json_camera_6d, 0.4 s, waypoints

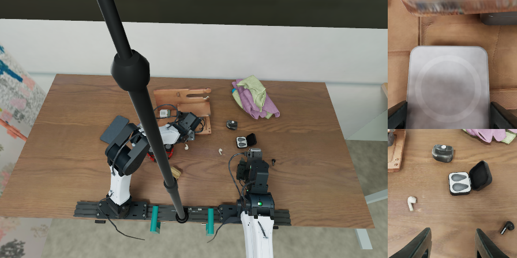R 217 130 912, 5 -44 90, 100 5 -3, 35. L -50 12 1092, -1 -8 100, 100 1 1, 64. Camera 1001, 1 -49 -87
{"right": {"position": [0.217, 0.130, 0.912], "rotation": [0.038, -0.897, -0.440, 0.998, 0.055, -0.026], "gripper": 0.035}, "left": {"position": [-0.050, 0.012, 1.092], "rotation": [0.008, -0.997, -0.077, 1.000, 0.007, 0.013], "gripper": 0.064}}

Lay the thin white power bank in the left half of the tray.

{"right": {"position": [0.217, 0.130, 0.912], "rotation": [0.036, -0.897, -0.440, 0.998, 0.053, -0.027], "gripper": 0.034}, "left": {"position": [-0.049, 0.007, 1.087], "rotation": [-0.005, -0.995, -0.101, 1.000, -0.006, 0.009], "gripper": 0.053}}
